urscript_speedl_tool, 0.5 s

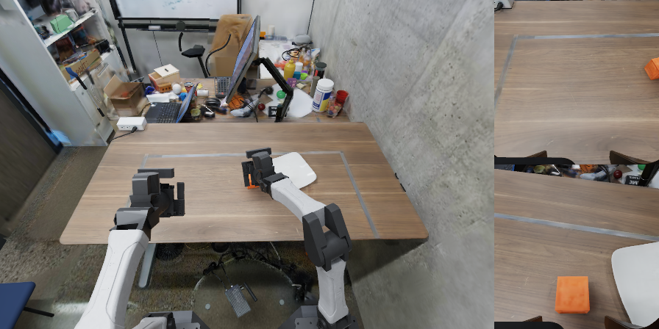R 49 782 595, -19 60 78, 97 0 23, 73. L -242 666 386, -1 68 73, 100 0 1, 74. Camera 888, 1 76 65, 100 -1 0

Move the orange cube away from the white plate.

speedl(in_tool([-0.001, 0.000, 0.003, 0.00, -0.01, 0.00]), a=5) # right
rq_move(5) # right
speedl(in_tool([0.000, 0.000, 0.000, 0.00, 0.00, 0.00]), a=5) # left
rq_move(0) # left
